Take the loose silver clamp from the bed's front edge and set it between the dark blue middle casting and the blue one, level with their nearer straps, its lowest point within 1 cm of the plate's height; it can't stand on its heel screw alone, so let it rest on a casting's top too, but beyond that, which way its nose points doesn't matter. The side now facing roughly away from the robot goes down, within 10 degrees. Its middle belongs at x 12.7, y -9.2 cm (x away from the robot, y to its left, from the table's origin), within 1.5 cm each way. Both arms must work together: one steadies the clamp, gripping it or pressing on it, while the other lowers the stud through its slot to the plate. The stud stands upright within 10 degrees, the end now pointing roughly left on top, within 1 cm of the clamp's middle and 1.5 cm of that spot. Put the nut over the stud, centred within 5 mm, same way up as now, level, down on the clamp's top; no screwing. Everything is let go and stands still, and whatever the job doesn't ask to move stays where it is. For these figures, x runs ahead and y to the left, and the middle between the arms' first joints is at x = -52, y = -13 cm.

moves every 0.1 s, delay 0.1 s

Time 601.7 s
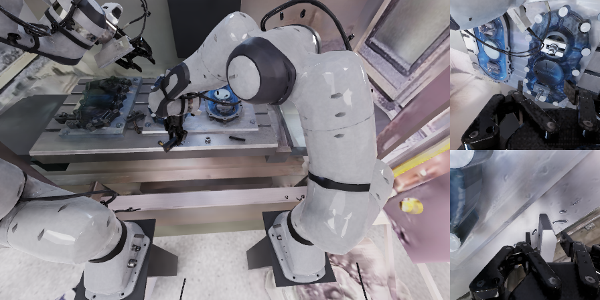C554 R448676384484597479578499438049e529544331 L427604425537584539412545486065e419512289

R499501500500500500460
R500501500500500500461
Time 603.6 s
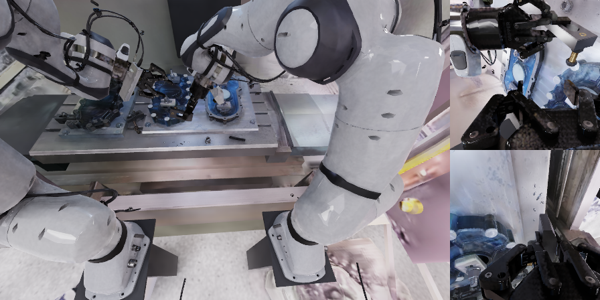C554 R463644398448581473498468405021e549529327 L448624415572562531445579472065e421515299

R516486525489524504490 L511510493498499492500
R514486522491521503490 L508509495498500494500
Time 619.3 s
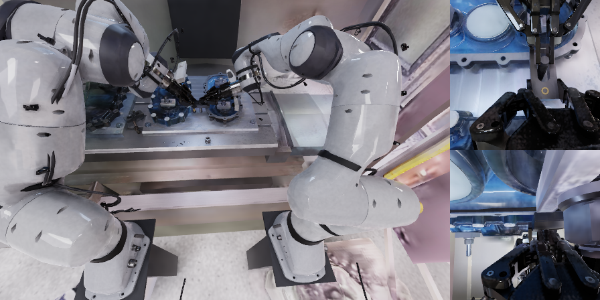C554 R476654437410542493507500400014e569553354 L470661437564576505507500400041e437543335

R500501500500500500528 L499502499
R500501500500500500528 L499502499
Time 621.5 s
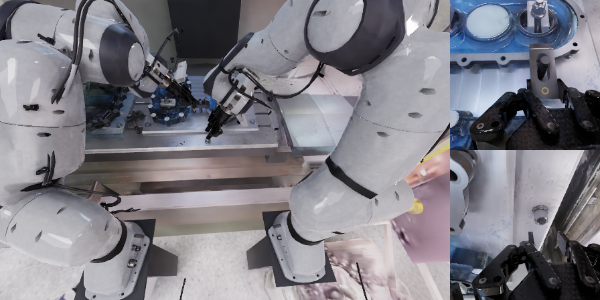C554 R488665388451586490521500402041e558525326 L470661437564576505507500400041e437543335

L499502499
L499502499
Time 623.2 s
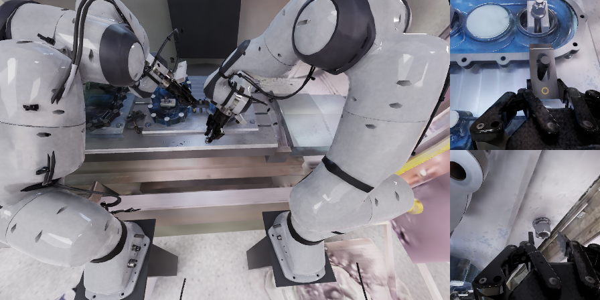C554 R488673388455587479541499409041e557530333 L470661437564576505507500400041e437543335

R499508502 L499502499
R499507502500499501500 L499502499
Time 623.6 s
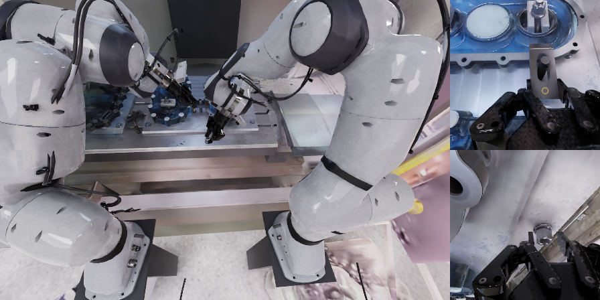C554 R488675388455586478542499409040e557532335 L470661437564576505507500400041e437543335

R498502501501500500460 L499502499
R499502501500500500470 L499502499
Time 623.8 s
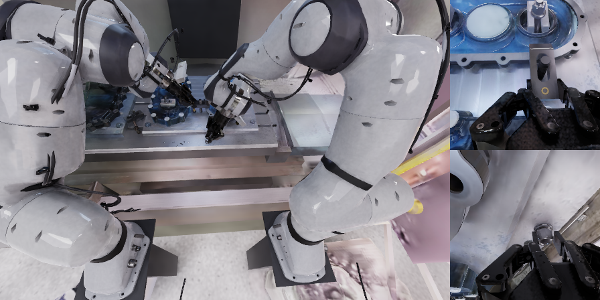C554 R488675388455587478542500409028e557532335 L470661437564576505507500400041e437543335

R499502501500500500473 L499502499
R499502501500500500473 L499502499
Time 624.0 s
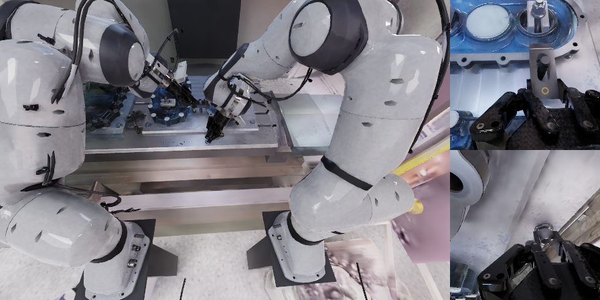C554 R488675389455586478542500409026e557532336 L470661437564576505507500400041e437543335

R499502501500500500473 L499502499
L499502499
L499502499
L499502499
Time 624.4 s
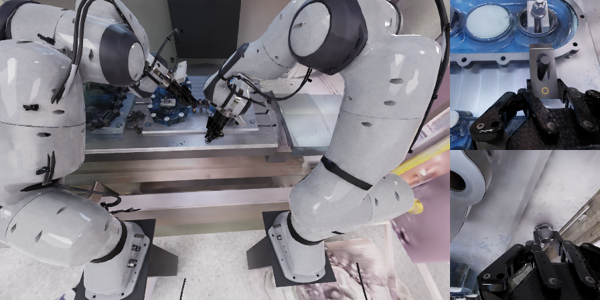C554 R488675389455586478542500409026e557532335 L470661437564576505507500400041e437543335

R500493500 L499502499
R500485500 L499502499
R500467503500502500490 L499502499
R500455505500504500490 L499502499
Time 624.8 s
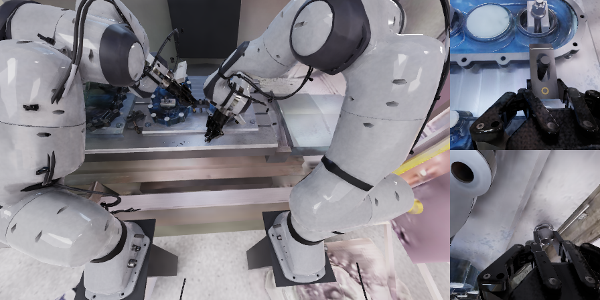C554 R488672389454586479542500409026e557530333 L470661437564576505507500400041e437543335

R500451508500505500490 L499502499
R499455510499507500490 L499502499
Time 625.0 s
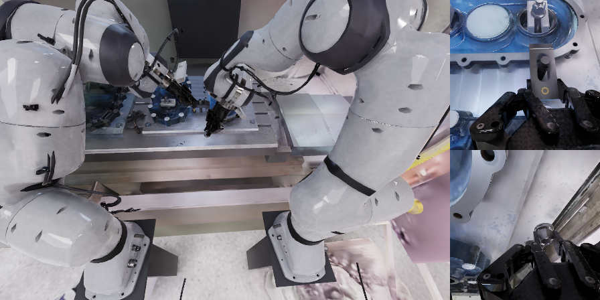C554 R487662391454586481539500408026e558526328 L470661437564576505507500400041e437543335

R497463517499508500490 L499502499
R495468523500508500490 L499502499
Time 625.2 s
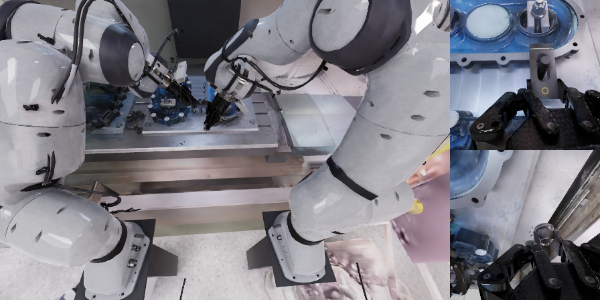C554 R487654394453586483533500406026e559523324 L470661437564576505507500400041e437543335

R491474535500508500490 L499502499
R488477543500508500490 L499502499
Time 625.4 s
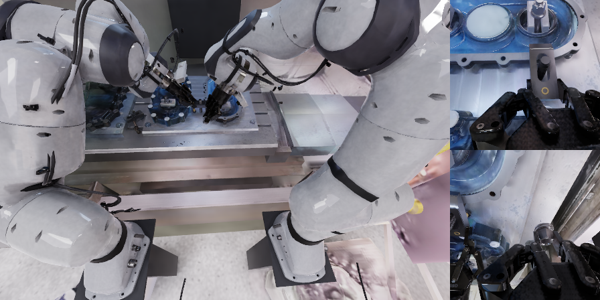C554 R486647399452586486527500404026e560522323 L470661437564576505507500400041e437543335

R484483552499508500490 L499502499
R483489556499508500490 L499502499
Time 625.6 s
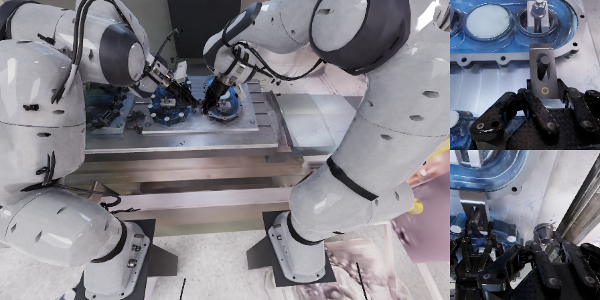C554 R483643409451586489521500402026e559524326 L470661437564576505507500400041e437543335

R483493554500508499490 L499502499
R484494551500507499490 L499502499
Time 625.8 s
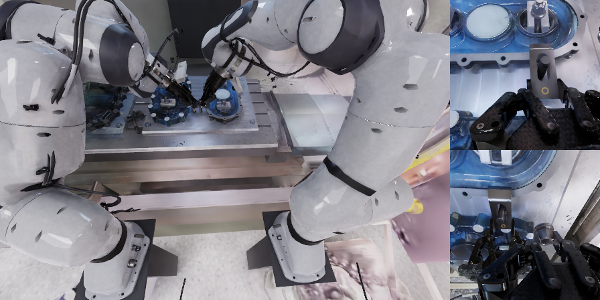C554 R480641421450586492515500401026e558529331 L470661437564576505507500400041e437543335

R488501537500505500490 L499502499
R491507529499504500490 L499502499
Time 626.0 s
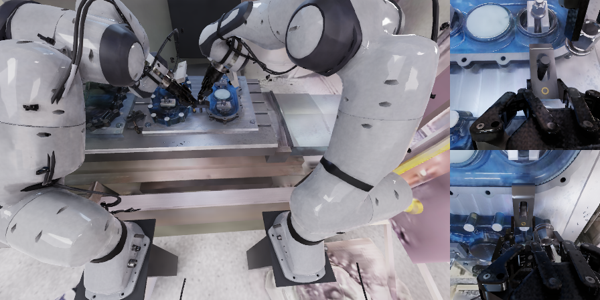C554 R477641430450587495510500401026e556533336 L470661437564576505507500400041e437543335

R496512516 L499502499
R495510511 L499502499
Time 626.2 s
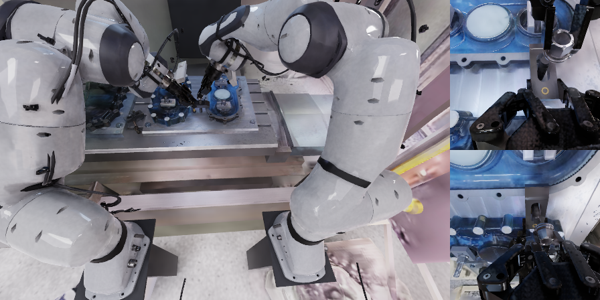C554 R476644435450587495508499400026e555537340 L470661437564576505507500400041e437543335

R498505503 L499502499
R501500502 L499502499
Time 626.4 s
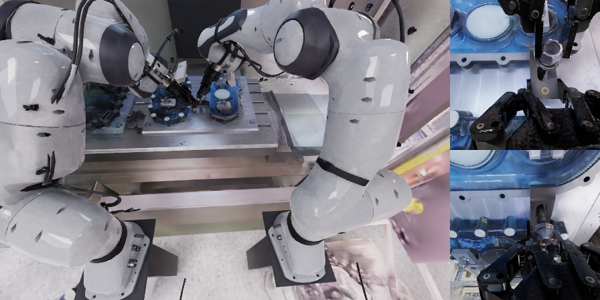C554 R475646436450587495508499400026e554539342 L470661437564576505507500400041e437543335

R500496501 L499502499
R499496500 L499502499
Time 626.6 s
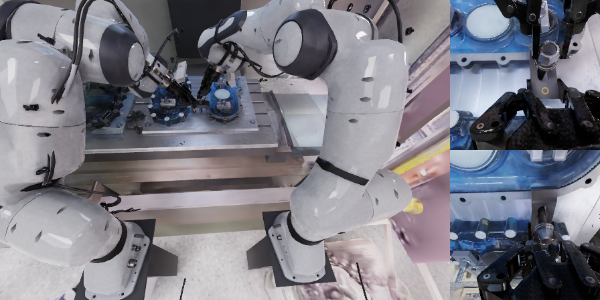C554 R475646437450587495507499400026e554540342 L470661437564576505507500400041e437543335

R500498500 L499502499
R500498499 L499502499
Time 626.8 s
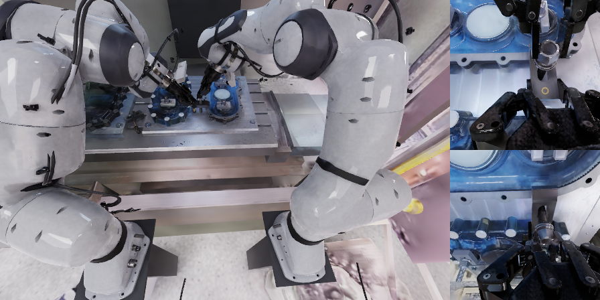C554 R475646437450587496507499400026e554540342 L470661437564576505507500400041e437543335

L499502499
L499502499
L499502499
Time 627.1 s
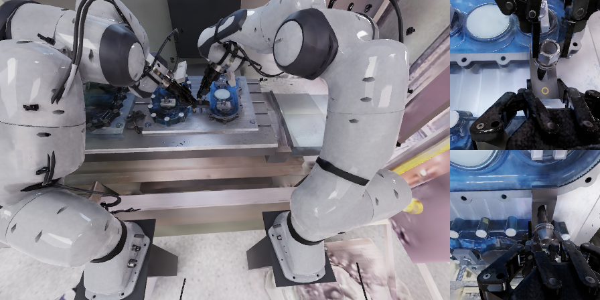C554 R475645437450587496507499400026e554539342 L470661437564576505507500400041e437543335

L499502499
L499502499
R500501500 L499502499
R501502500 L499502499
R501503500 L499502499
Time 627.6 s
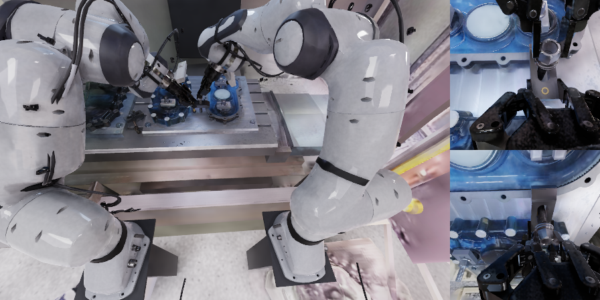C554 R475646437450587495507499400026e554539342 L470661437564576505507500400041e437543335

R500504500 L499502499
R499504500 L499502499
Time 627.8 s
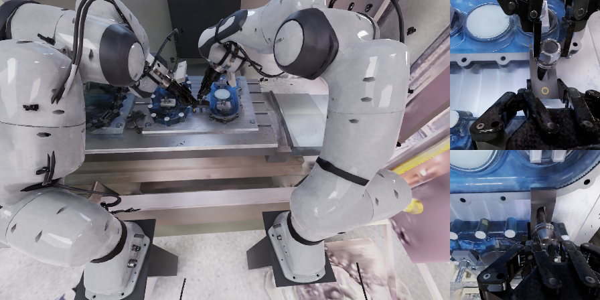C554 R476646436451587495508499400026e554539342 L470661437564576505507500400041e437543335

R498503501 L499502499
R499503502 L499502499
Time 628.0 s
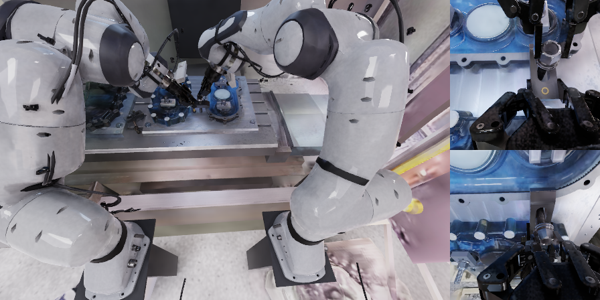C554 R476647436451587495508499400026e554539342 L470661437564576505507500400041e437543335

R499502502 L499502499
R499503502 L499502499
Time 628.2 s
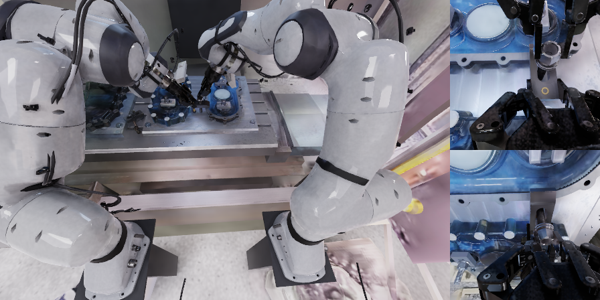C554 R476647436451587495508499400026e554540342 L470661437564576505507500400041e437543335

R499503502 L499502499
R499503501 L499502499
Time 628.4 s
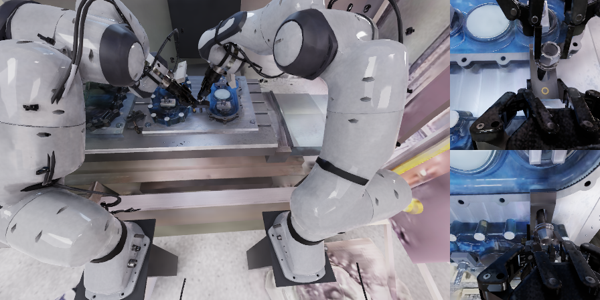C554 R476647436450587495508499400026e554540342 L470661437564576505507500400041e437543335

R499505501 L499502499
R499508501 L499502499
R500500500 L499502499
R500500500 L499502499
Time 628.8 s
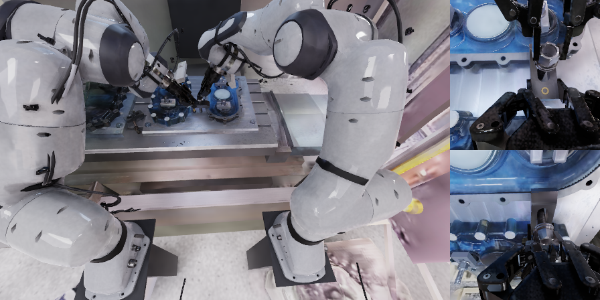C554 R475647437450587496507499400026e554540342 L470661437564576505507500400041e437543335

L499502499
L499502499
R500498500 L499502499
R499496501 L499502499
R499496501 L499502499
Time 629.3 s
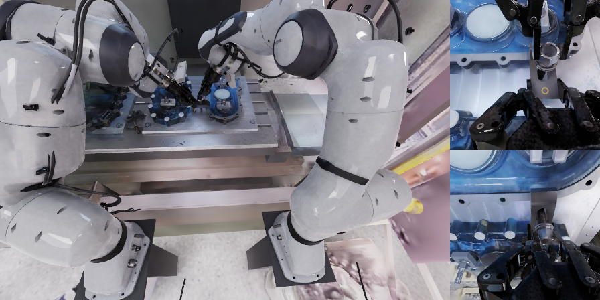C554 R475647437450587496508499400026e554540342 L470661437564576505507500400041e437543335

L499502499
L499502499
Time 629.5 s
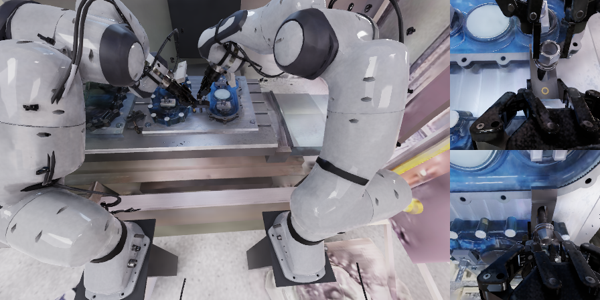C554 R475646437450587496508499400026e554540342 L470661437564576505507500400041e437543335

L499502499
L499502499
L499502499
L499502499
L499502499
L499502499
R501501501 L499502499
R501502501 L499502499
R500503501 L499502499
